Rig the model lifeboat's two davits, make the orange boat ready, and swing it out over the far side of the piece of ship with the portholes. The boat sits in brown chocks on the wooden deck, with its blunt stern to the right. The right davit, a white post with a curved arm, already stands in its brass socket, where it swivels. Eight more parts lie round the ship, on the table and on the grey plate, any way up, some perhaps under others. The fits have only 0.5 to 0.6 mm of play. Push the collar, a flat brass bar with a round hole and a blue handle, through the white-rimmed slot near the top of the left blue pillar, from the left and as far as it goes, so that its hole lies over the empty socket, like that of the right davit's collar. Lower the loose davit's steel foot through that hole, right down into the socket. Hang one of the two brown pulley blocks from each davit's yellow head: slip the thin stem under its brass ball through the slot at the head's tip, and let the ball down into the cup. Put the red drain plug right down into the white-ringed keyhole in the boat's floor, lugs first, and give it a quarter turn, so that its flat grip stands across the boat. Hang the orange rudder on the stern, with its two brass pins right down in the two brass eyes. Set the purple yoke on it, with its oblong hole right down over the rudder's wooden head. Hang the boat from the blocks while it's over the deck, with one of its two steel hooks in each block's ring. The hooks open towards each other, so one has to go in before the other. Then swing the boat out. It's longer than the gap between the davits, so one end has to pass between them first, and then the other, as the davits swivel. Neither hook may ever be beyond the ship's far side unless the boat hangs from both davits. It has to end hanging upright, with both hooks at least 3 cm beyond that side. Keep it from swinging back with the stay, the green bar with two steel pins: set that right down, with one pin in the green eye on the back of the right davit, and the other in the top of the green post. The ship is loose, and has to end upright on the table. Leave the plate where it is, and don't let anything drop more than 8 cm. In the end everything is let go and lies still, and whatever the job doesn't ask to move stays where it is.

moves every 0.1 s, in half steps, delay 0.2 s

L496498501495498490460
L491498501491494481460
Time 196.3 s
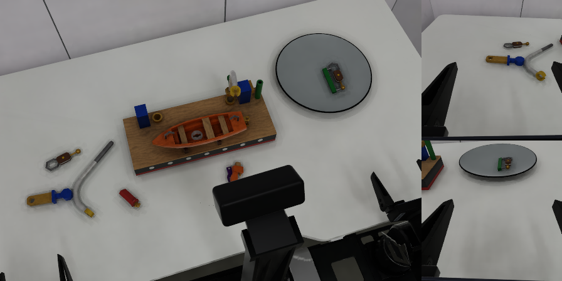C563 R586700338472507596596505528097 L421695291469503595595494531097

L489494503486492472460
L485496501483488467480
L484496505481486467492
L483496507479486466500
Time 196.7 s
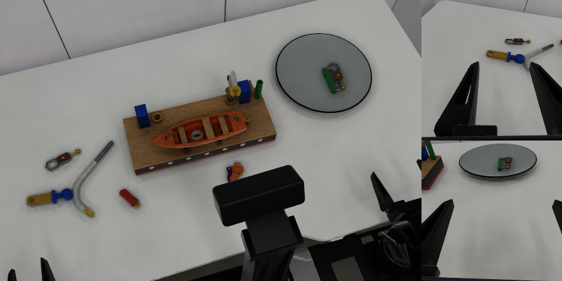C563 R586700338472507596596505528097 L419695291466512593592482536049

L483498507479484468500
L486498510481484469500
L482498509481480469500
L480498510480480471500
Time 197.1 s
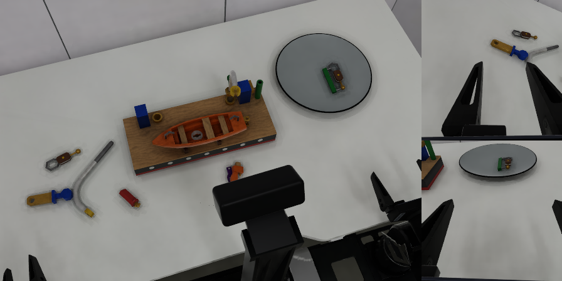C563 R586700338472507596596505528097 L416694291461530587581467548045

L481500513480480471500
L485502514480482471500
L481502513479478472500
L475500513479474472500
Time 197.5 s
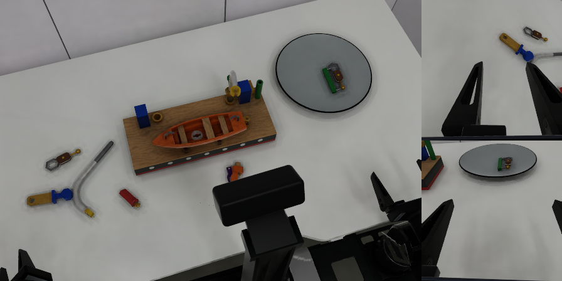C563 R586700338472507596596505528097 L413693293457547577566457562045

L472502514479470474500
L478504518479472474500
L488506525478478476500
L485506527478474476500
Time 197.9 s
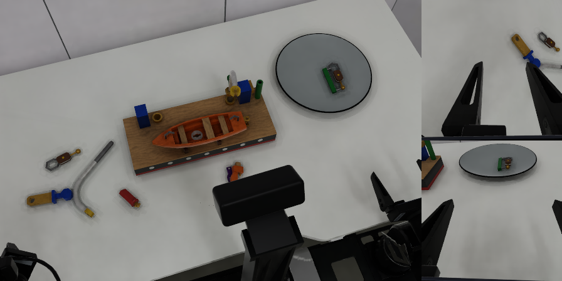C563 R586700338472507596596505528097 L409693295454562563545454577045

L490510532476476478500
L490512537473476479500
L500514546472476483500
L504516554469476484500
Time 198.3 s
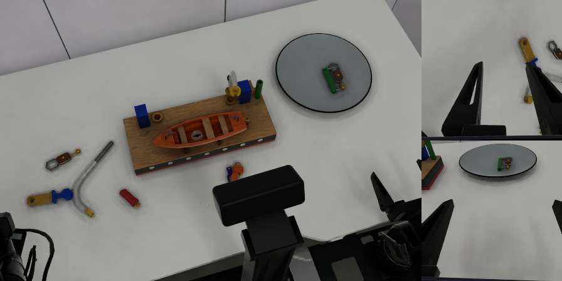C563 R586700338472507596596505528097 L406693299455576547522459588045

L517524564466480489500
L522530570464480493500
L520526550474492496500
L522528549476492503500
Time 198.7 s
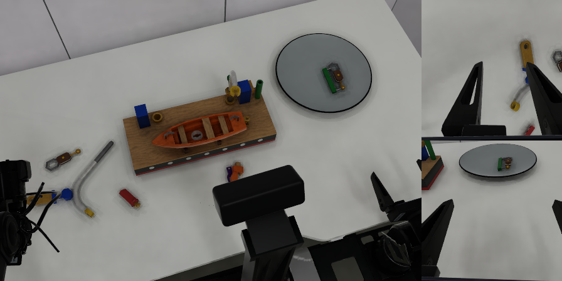C563 R586700338472507596596505528097 L408695308456586525501473596045

L530528550476484509500
L531530554477490507500
L536538551476492511500
L539538550478490516500
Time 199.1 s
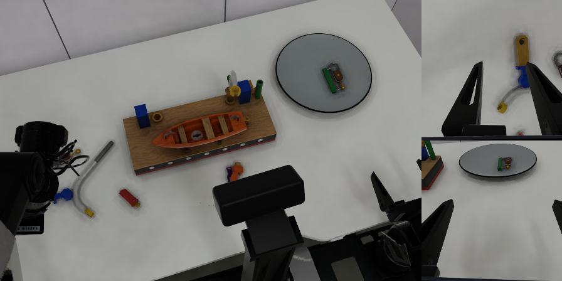C563 R586700338472507596596505528097 L412699317453588509492486599045

L544540552480494517500
L528532532484496510500
L524528522488498511500
L521522519492496512500
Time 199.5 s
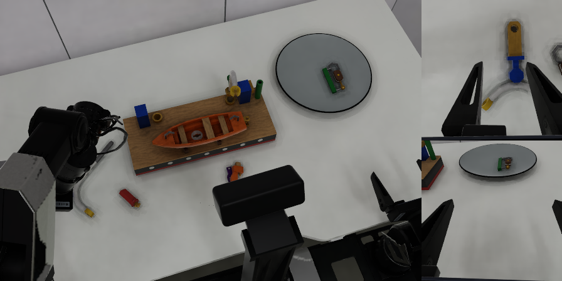C563 R586700338472507596596505528097 L419704325446584496485495599045

L526522523492500512500
L521520519493500510500
L519516514493500508500
L512512510496498505500
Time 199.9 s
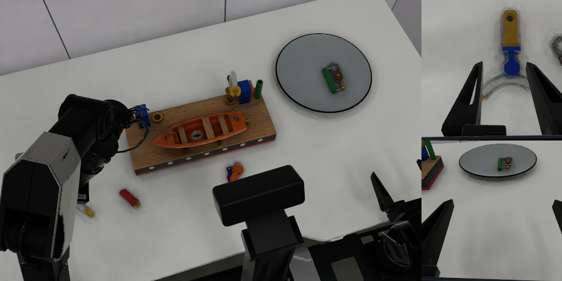C563 R586700338472507596596505528097 L422708329440580491483498599045

L510510507496500505500
L508508507498500506500
L512510508498500508500
L512510508498500508500
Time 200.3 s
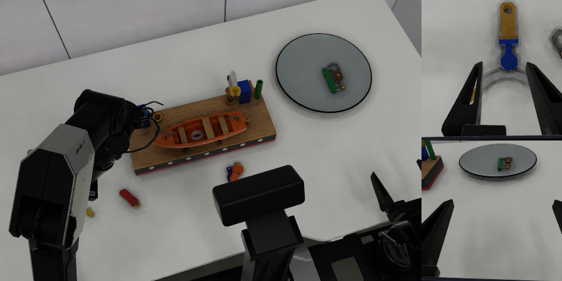C563 R586700338472507596596505528097 L425710330437577489482500598045

L512510508496500505500
L506506506
L503504503
hold
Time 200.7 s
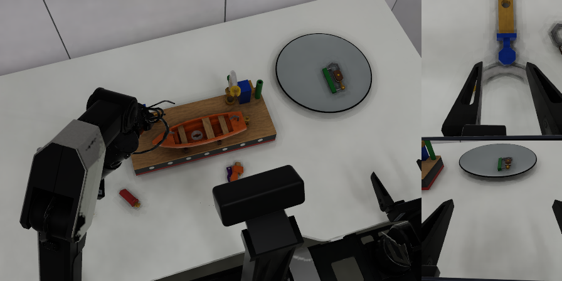C563 R586700338472507596596505528097 L426711332435575487482501598045

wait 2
L491520501502500501492
L483534501500500500492
L482532498500498500495
L484526499499498502493
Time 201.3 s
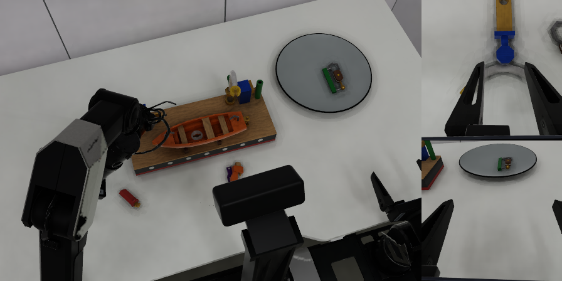C563 R586700338472507596596505528097 L426713332435575488482500598040

L485524501500500500494
L487524500
L487520500
L492512499
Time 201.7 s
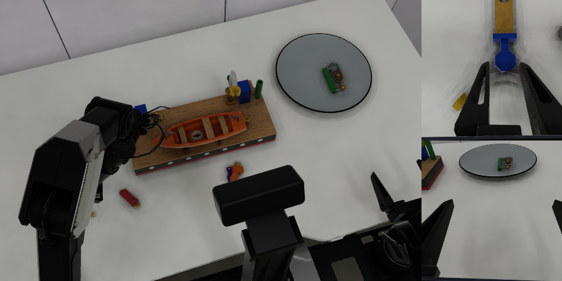C563 R586700338472507596596505528097 L424718332435575488482500598032

L490510499
L490512499
L488512498
L486512498
